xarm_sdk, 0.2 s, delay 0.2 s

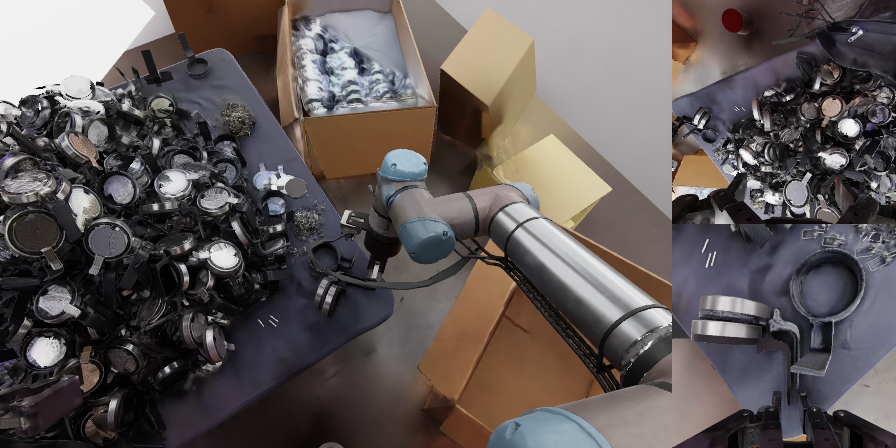R 555 -69 30, -34 16 -93, 85 -37 -37, 19. L 374 359 421, 47 -2 -88, 0 100 -2, 88. Camera 293 46 881, 43 -6 -90, -13 -99 0
right.set_servo_cartesian([554.5, -69.2, 30.4, -158.2, -0.4, 66.1])
right.set_gripper_position(188)
left.set_servo_cartesian([374.3, 358.9, 420.9, -178.7, 28.2, -179.4])
left.set_gripper_position(850)

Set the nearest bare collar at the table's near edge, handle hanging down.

right.set_servo_cartesian([550.8, -67.5, 23.2, -157.9, -0.1, 66.1])
right.set_gripper_position(0)
